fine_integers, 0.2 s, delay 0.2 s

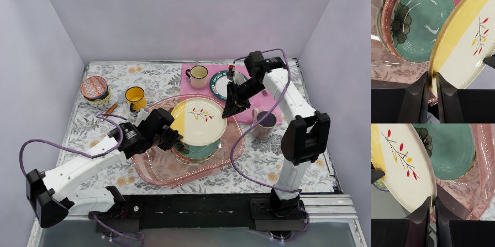R 301 -109 207, -5 67 -74, 19 -72 -67, 4. L 207 63 203, 57 -30 -77, 56 -54 63, 9. Camera -186 20 958, 51 2 -86, 0 -100 -2
30119,-10935,20669,-23883,-2560,-246,393,20698,6315,20323,22909,10663,5527,888

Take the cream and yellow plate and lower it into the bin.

30146,-10976,20731,-23854,-2589,-350,3426,20579,6575,20147,22998,10770,5575,0
